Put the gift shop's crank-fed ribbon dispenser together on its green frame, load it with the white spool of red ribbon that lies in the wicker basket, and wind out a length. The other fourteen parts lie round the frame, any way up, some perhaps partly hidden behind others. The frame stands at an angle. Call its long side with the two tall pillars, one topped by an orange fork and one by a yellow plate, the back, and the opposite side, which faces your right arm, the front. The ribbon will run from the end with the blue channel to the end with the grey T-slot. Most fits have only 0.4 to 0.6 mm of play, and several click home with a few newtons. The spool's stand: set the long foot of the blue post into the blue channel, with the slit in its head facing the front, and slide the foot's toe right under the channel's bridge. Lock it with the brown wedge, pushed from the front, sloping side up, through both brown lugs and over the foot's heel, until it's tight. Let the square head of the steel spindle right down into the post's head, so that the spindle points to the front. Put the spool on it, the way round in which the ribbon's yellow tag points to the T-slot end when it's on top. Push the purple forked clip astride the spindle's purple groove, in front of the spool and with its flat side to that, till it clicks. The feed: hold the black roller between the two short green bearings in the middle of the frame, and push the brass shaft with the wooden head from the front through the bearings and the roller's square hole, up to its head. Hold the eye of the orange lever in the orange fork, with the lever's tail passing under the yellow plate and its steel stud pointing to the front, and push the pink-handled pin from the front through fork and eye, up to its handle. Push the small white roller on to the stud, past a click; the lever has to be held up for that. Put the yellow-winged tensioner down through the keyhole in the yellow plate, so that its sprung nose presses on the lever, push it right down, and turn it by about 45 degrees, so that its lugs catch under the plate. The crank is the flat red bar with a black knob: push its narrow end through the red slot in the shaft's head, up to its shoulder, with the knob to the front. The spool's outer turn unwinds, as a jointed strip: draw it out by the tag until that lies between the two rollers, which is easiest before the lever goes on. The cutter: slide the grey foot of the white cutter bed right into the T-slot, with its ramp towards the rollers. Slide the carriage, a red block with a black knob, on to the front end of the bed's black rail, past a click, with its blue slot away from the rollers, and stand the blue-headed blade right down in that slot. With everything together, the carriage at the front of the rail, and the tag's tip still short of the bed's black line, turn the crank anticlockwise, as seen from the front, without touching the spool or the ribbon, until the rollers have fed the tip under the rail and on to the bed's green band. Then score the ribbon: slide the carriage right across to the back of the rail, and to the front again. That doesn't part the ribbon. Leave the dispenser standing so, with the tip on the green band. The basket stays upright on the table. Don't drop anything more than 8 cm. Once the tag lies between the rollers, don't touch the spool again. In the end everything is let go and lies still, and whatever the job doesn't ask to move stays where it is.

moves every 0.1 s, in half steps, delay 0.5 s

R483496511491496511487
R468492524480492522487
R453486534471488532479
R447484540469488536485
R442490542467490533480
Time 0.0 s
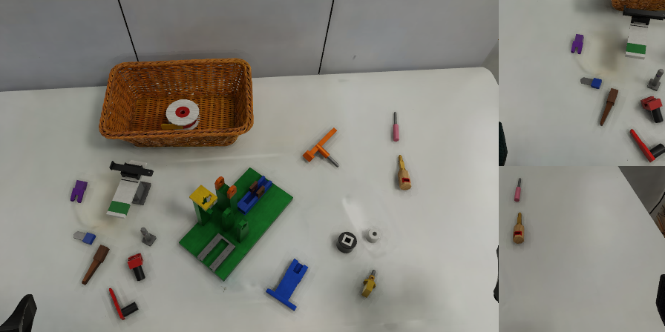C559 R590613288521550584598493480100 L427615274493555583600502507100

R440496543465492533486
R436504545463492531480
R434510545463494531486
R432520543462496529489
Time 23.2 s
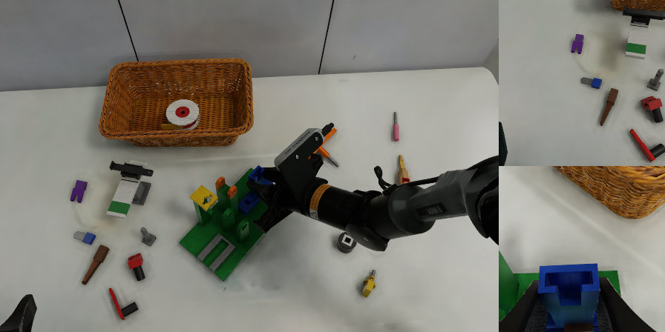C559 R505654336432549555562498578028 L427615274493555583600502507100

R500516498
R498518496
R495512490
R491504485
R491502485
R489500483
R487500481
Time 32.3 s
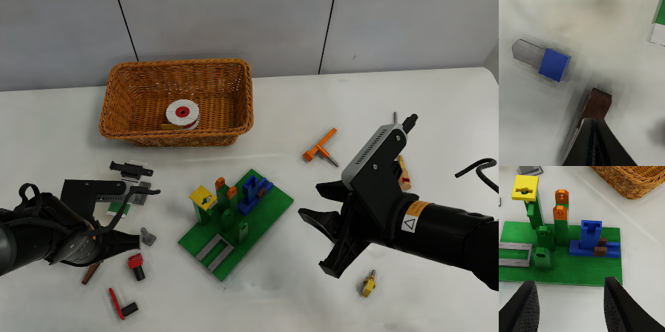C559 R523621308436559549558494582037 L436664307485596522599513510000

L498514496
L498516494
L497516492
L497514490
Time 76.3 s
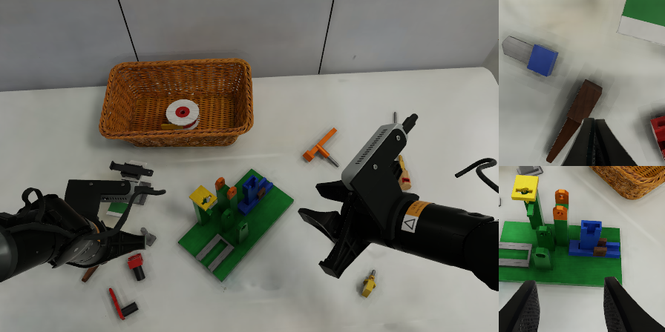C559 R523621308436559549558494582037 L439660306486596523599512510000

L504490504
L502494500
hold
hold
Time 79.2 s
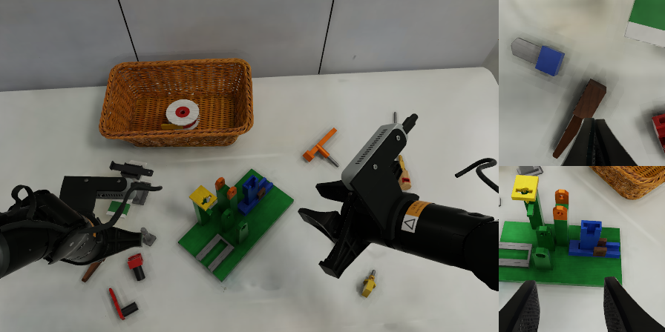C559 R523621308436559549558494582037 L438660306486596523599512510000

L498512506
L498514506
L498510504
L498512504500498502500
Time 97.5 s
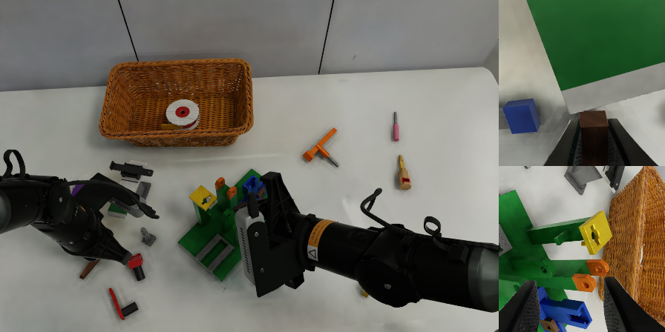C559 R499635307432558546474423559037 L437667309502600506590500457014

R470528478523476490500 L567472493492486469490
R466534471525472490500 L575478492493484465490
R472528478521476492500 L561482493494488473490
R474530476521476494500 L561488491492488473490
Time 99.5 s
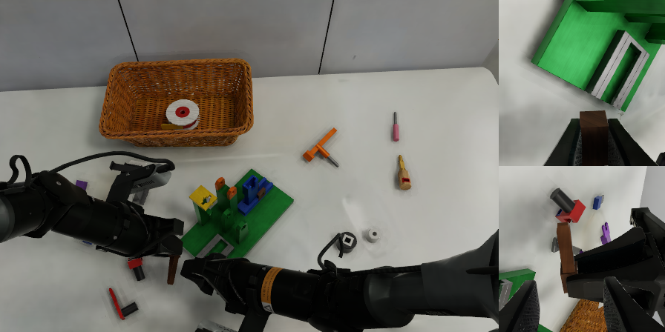C559 R481650293420551531446416499037 L471658305555584504584445497014

R508514497 L504500494
R506510496 L504500496
R504506498 L504500496
L502500496
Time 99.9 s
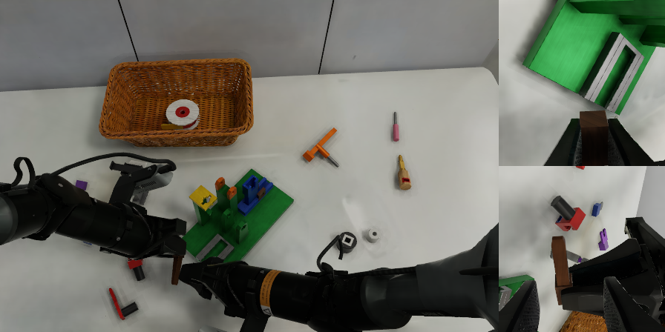C559 R480651292419551530446416497037 L472658305556583505583444498014

hold
hold
hold
R487508507500502498500
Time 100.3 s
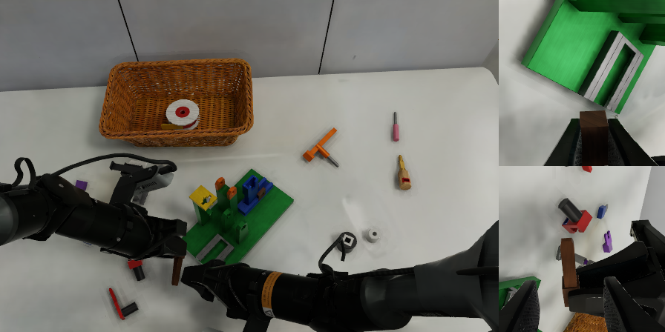C559 R481652292420552529445417496037 L473658305556583505583444497014

R479516514
R477512516
R473506516
R473502514
R473502514
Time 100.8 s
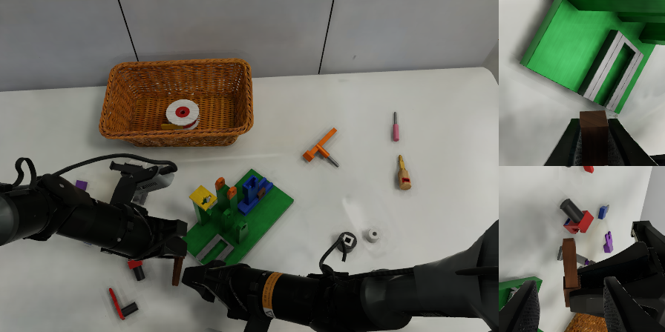C559 R481653292420552529444417496037 L473658305556583504583444497014

R479498512
R481496513
R479496512
R477496514
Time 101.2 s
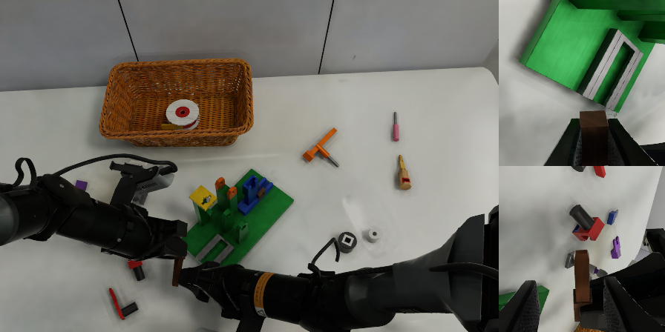C559 R479657292421554529442418496037 L473658305556582504583444497014

R475496514
R481494513
R485492509
R489490507
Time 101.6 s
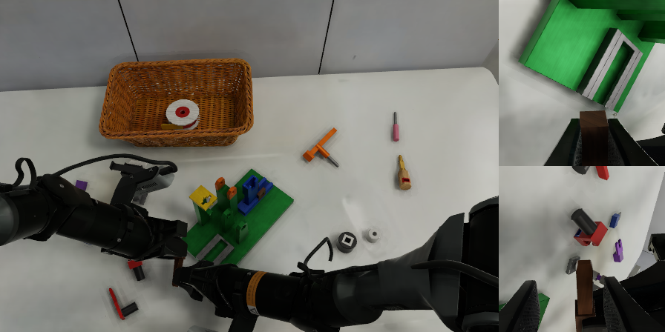C559 R477658293421555529442419496037 L473658305556582504583444497014

R491490507
R491490507
R491490507
R492492505
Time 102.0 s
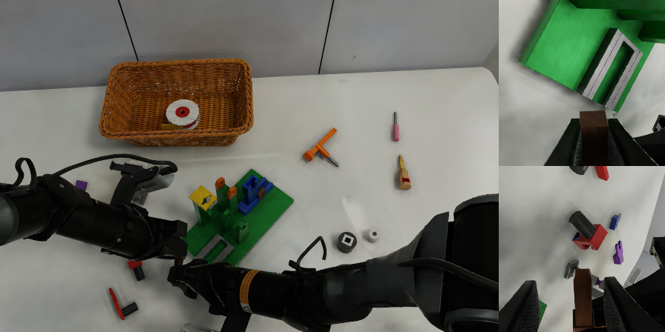C559 R475659294421554529442418496037 L473658305556582504583444497014

R496494504
hold
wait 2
R500500500500502500463
R500500500500502500463
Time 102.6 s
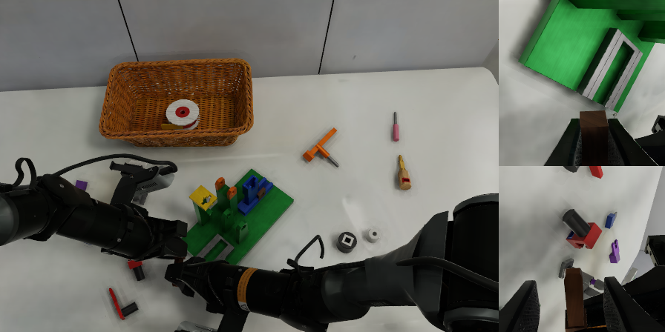C559 R474658295421553529443418496037 L473658305557582504583444497014

R500500500500500500479
R500500500500500500491
R500500500500500500491
R500500500500500500491
hold
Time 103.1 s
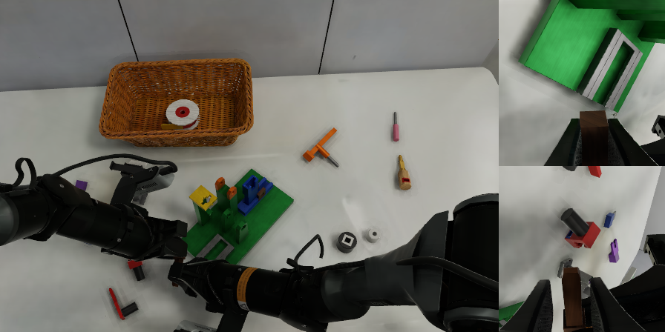C559 R473658295421553530443418496015 L473658305556582504583444497014

hold
hold
hold
L500500500500498500514
L500500500500498500509
L500500500498500500506
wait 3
R501504492489504493491 L488484503
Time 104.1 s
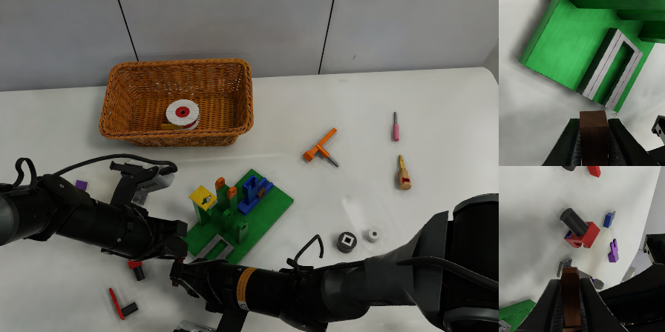C559 R473658295421553530444418496009 L473658305557582504582444497019

R501508486475508484491 L476468502
R505508482468510477491 L459450511510498501500
R508502481466512477491 L450438520520496500500
R509498483473510482491 L456444523522496500500
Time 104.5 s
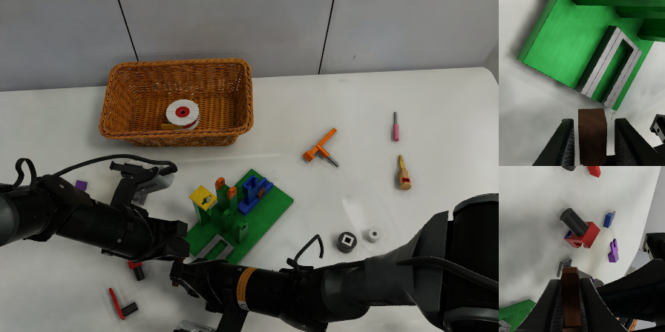C559 R473658295421553530444418496009 L473658304557582503582443498023

R511496483477510482491 L454444526526496500500
R515494483479508482491 L448442528530496500500
R515490483479510482491 L448440528532498501500
R521486486478514480491 L443436530534496501500
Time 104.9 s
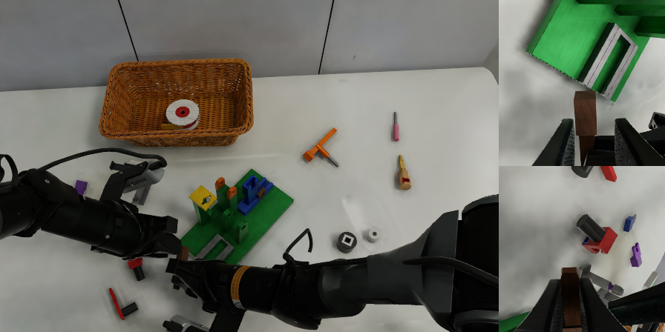C559 R474660294427563526437423508009 L469654305557582505582443498023

R525484484478514478491 L441434529536496503500
R525484484480514480491 L450442526534496503500
R529484484480516478491 L452440528534494503500
R533482485482516476491 L449436532536494501500
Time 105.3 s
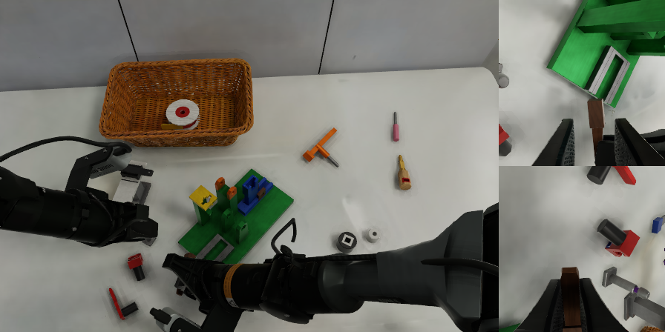C559 R476660292436573522430432523009 L461645309557580518582443494023

R533482489484514479491 L453438530534494501500
R539486487484518475491 L470456520522498500500
R547490488484522471491 L487474511512500501500
R555498488483526467491 L498486506506500500500
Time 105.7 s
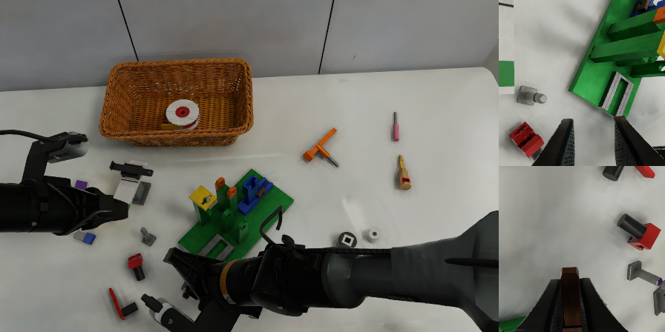C559 R479659290446582517426444536009 L452636313555576533583446487023

R559504491485528465491 L500490504
R561514495489530465491 L500490504
R562522497491530465491 L498490504
R562530499493530463491 L500492504
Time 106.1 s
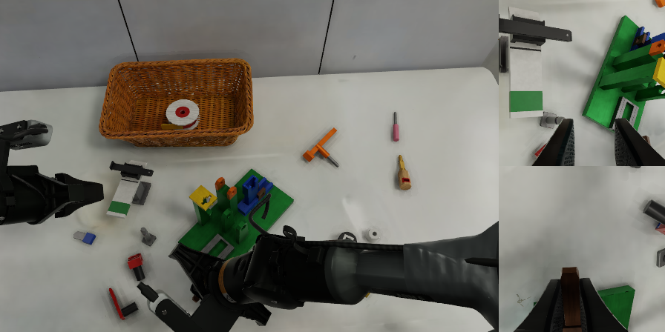C559 R484657288459590513424458549009 L445629317554571545583448482023

R564534501495530461491 L500494504
R564530503497532460491 L500496504
R564526503501532462491
R548516502502522472491
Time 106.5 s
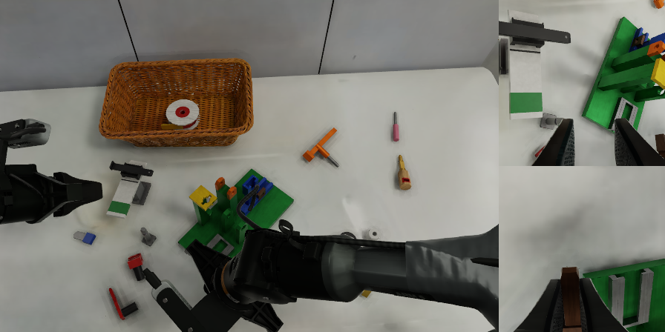C559 R492658287477597511427475564009 L445628317554571546583448481023

R546512504504520474491
R542508505504518476491
R542508505504518476491
R534506503504512480491
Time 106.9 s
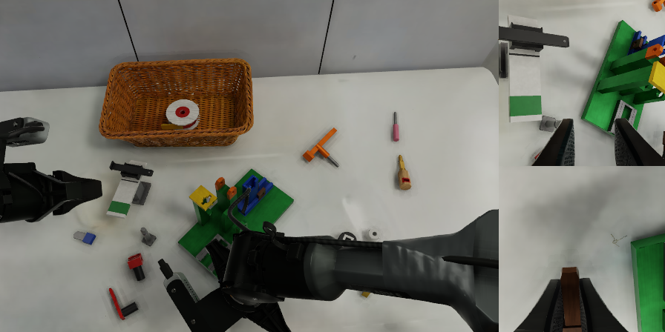C559 R501663287497599510437490577009 L445627317554570547583448481023

R530504502503510482491
R528502504503510482491
R530502504503510482491
R532502505505510482491
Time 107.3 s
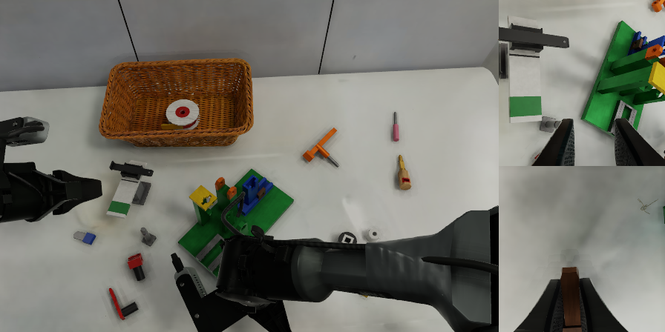C559 R507665288510599511447496584009 L445627317554570547583448481023

R532502505505510482491
R530500504505510482491
R524500502503506486491
R518498501501502490491
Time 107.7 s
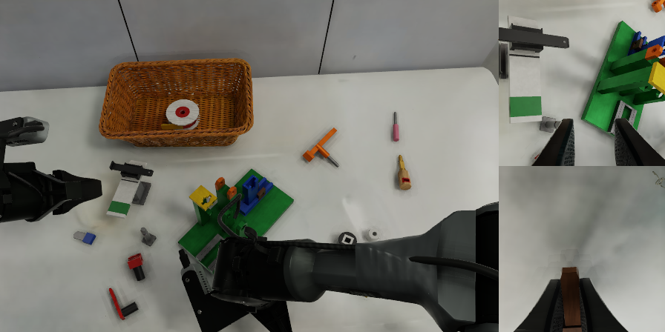C559 R510665288518598511453498588009 L445627317554570547583448481023

R514498501501498492491
R512498501501498492491
R512498501500498494491
R512500501500498494491
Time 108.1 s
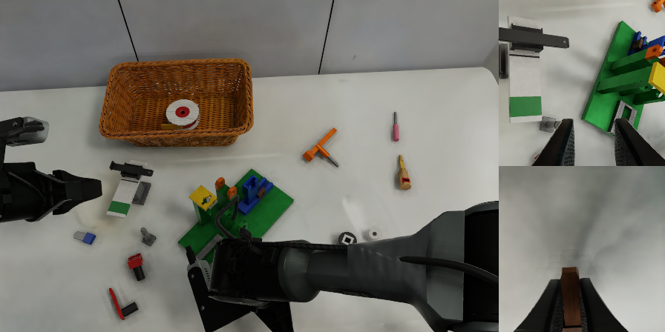C559 R513666289524596512458499591009 L445627317554570547583448481023

R510500501500498494491
R508500501
R506500498
hold
hold
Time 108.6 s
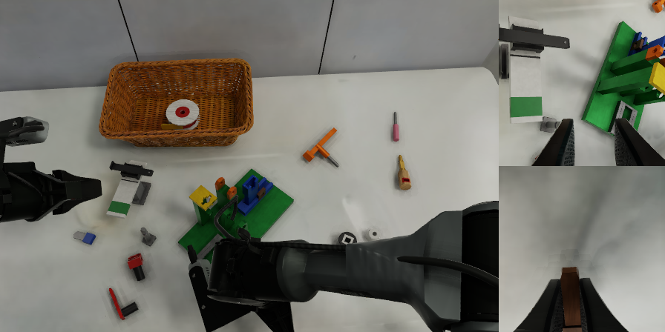C559 R513666289526596512459499591009 L445627317554570547583448481023

hold
hold
R500510500500500502491
R500516502498500504491
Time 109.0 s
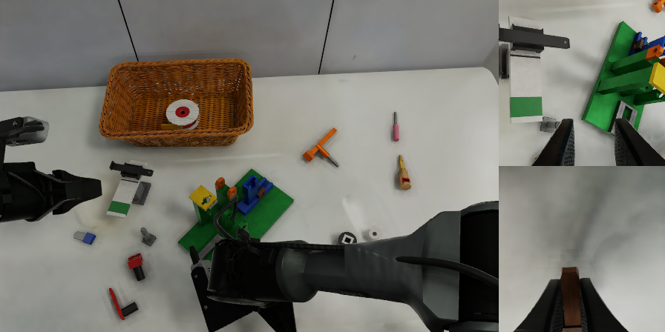C559 R515665289528595513459500591009 L445627317554570547583448481023

R500522502498500506491
R500526502498502506491
R500520500
R500520500
R500520500
R502522500498502504491
R502518500
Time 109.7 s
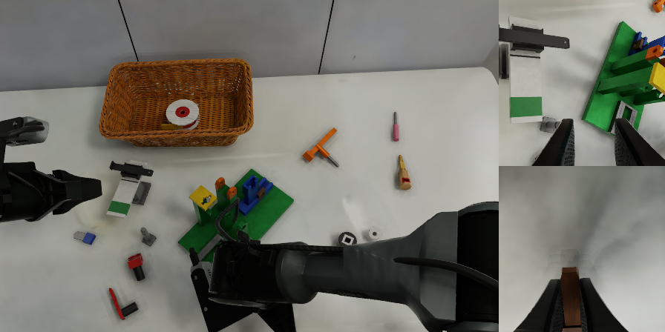C559 R514667289527596513458500591009 L445627317554570547583448481023

R502512500
R502508500
R502506500
R502506500
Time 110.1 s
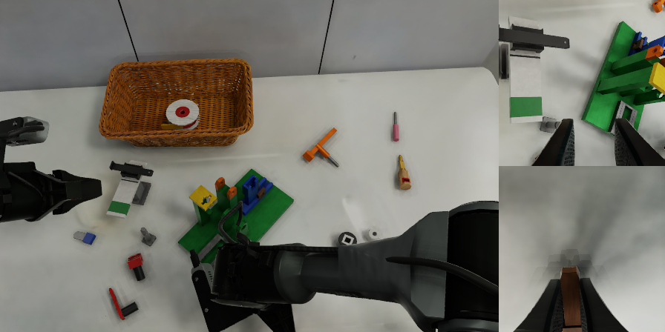C559 R514669289526596512458500591009 L445627317554570547583448481023

R500504500
hold
hold
hold
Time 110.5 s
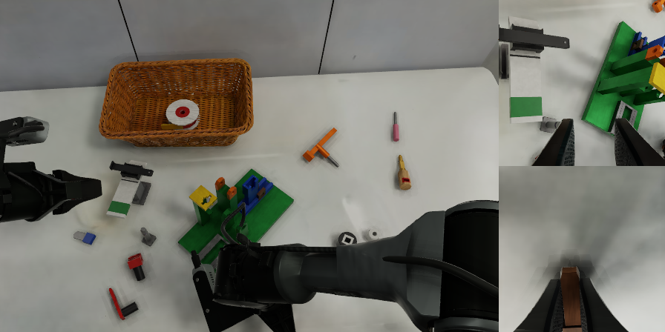C559 R514670289525596512458500591009 L445627317554570547583448481023

hold
R500502498500500500515
R500502498500500500515
R500500498500500500511
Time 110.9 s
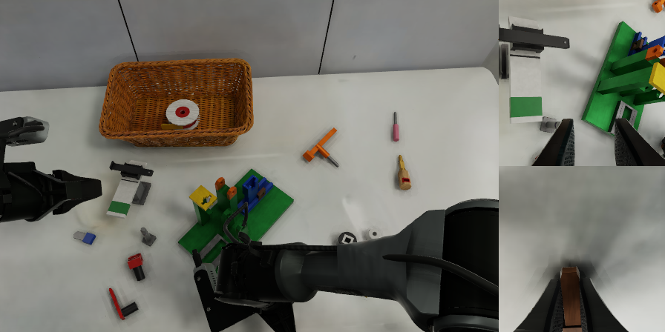C559 R514671289524596512458500591009 L445627317554570547583448481023

hold
hold
hold
R494476498
R489454493
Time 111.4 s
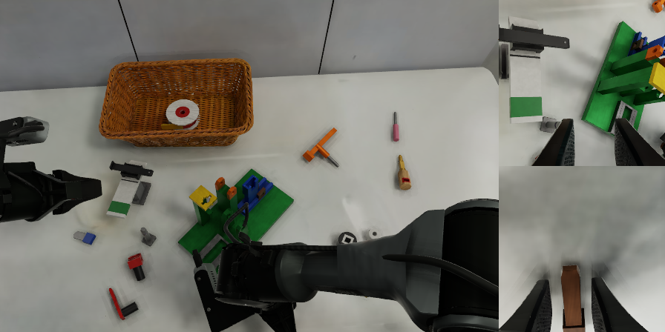C559 R514671289524596512458500591023 L445627317554570547583448481023

R498442500495500510500
R504434506488498523500
R515448509483496533500
R529464512479496536500
R529478514483498537505
R523484516487498537505
R515488515493498534500
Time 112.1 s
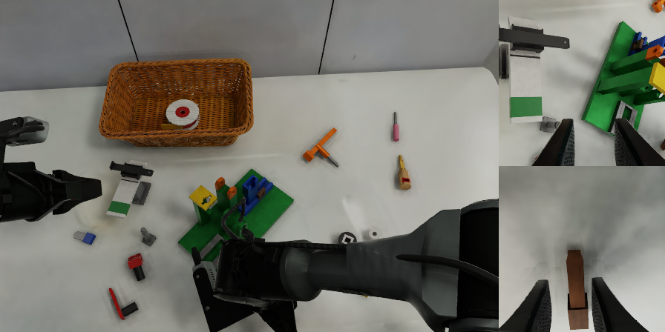C559 R514666288523597510459500591023 L445627317554570547583448481023

R507490511496498522500
R503490510499498518500
R505488510499498518500
R507488513498498520500
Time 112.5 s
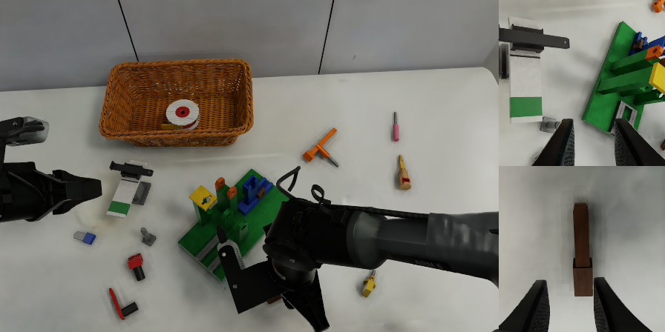C559 R520661290506600498459504591026 L445627317554570547583448481023

R509488513498498520500
R507490513498498520500
R505490510499498516500
R499490508501498510500
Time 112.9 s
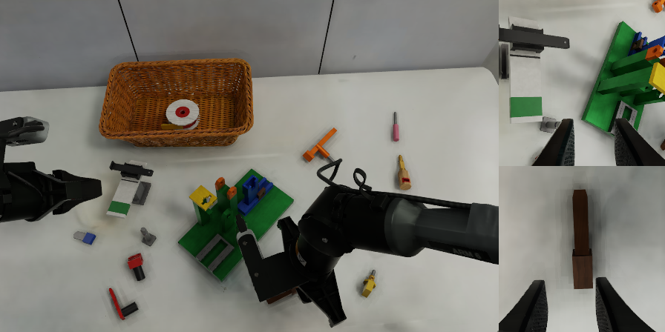C559 R523661291494600494459503591027 L445627317554570547583448481023

R498490506502500506500
R496490506
R496492504
R498492504
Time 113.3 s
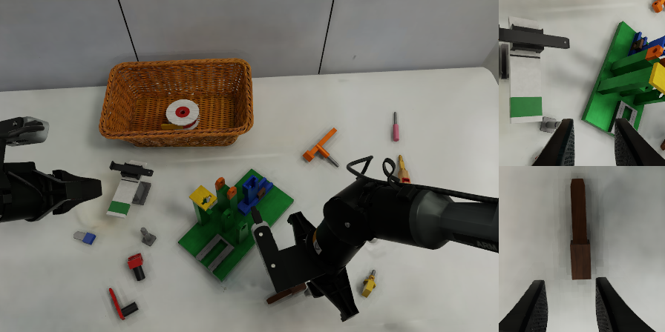C559 R525661292485598491458502591027 L445627317554570547583448481023

R498492504
R498494504
R498496502
hold
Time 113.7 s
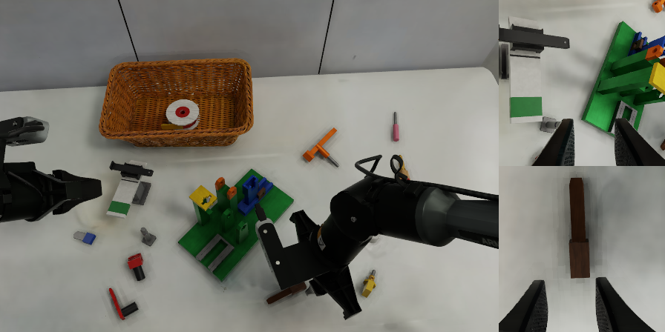C559 R525661292483598490458502591027 L445627317554570547583448481023

hold
hold
hold
R492518499
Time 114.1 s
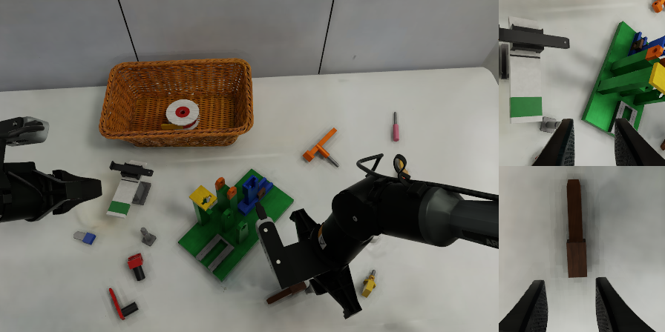C559 R525660293482598491458501591027 L445627317554570547583448481022

R488534497500498502500
R488538497
R491540493
R493538491
R495534492
R494530494
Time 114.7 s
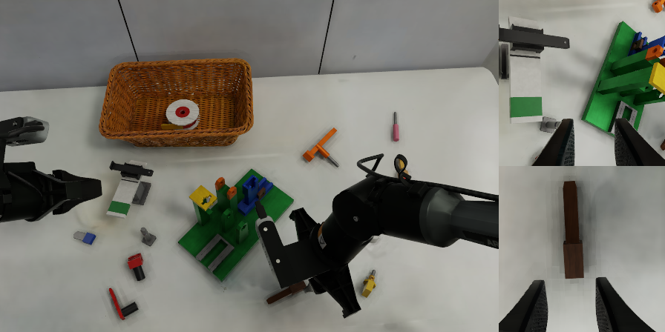C559 R524660293480598492459500591027 L445627317554570547583448481022

R496524494
R498522494
R499524492
R499526492
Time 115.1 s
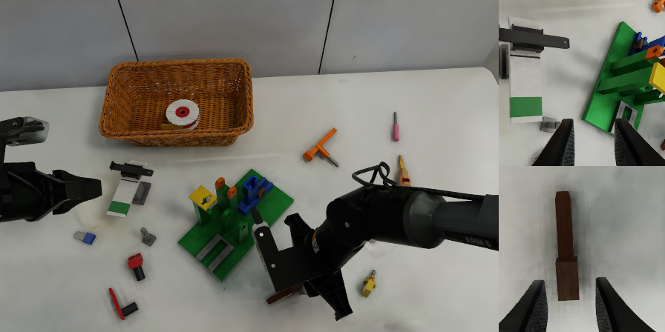C559 R522665293479597492459499591027 L445627317554570547583448481022

R499524492
R501520492
R501514492
R503512492
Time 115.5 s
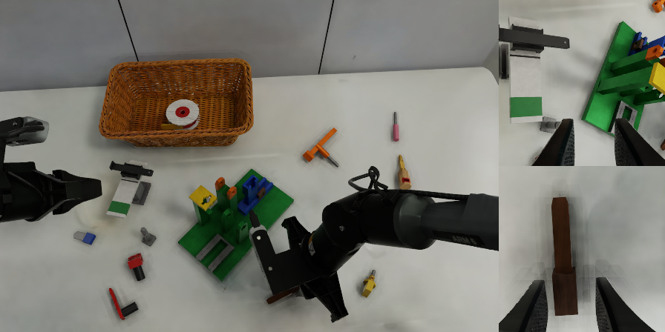C559 R522668293479597492459498591027 L445627317554570547583448481022

R503510492
R503510492
R503510492
R502508494
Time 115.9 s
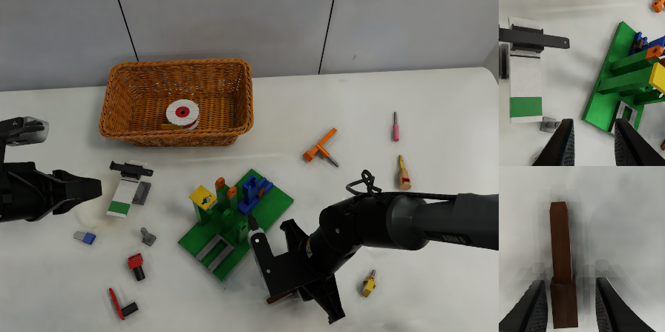C559 R521670293479597492459498591027 L445627317554570547583448481022

R502504496
hold
hold
hold
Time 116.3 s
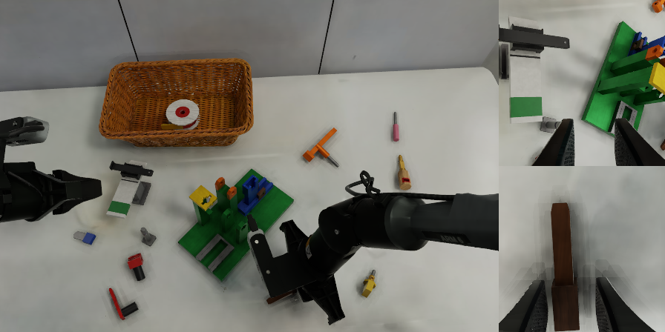C559 R521671293479597492458499591027 L445627317554570547583448481022

R500500500500500500472
R500500500500500500472
R500500500500500500487
R500500500500500500487
R500500500500500500487
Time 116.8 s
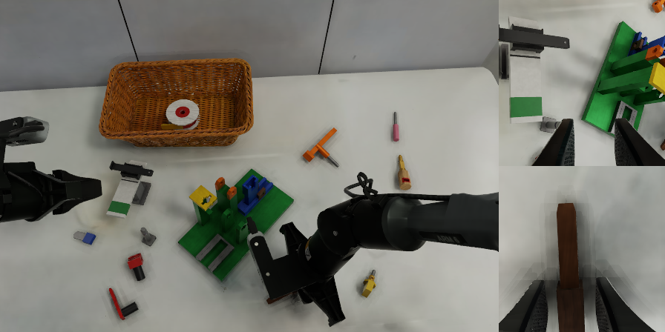C559 R521671292480598491458500591027 L445627317554570547583448481022

R500478502
R502456504500502500490
R498448520500520502490
R497448536502534502490
R494456548504544504490
R496460554504546504490
R498464556504548504490
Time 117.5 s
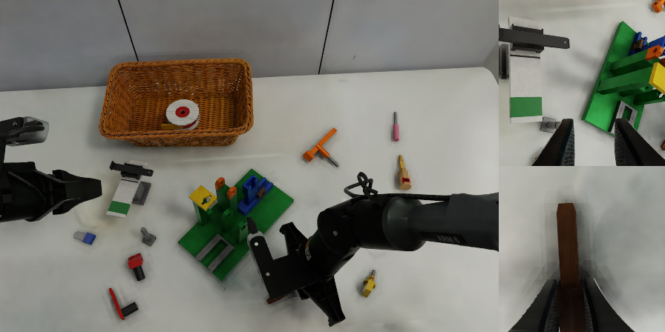C559 R521671292480598491458500591014 L445627317554570547583448481022

R498466556504548504490
R498472556504548504490
R498476556504548504490
R495482558504548504490
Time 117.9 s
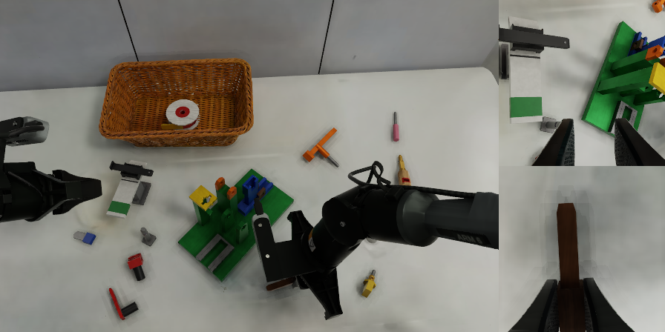C559 R522665295479598494474501597014 L445627317554570547583448481022

R495488558504548504490
R495496560504550504490
R497502562506550504490
R495506564506550504490
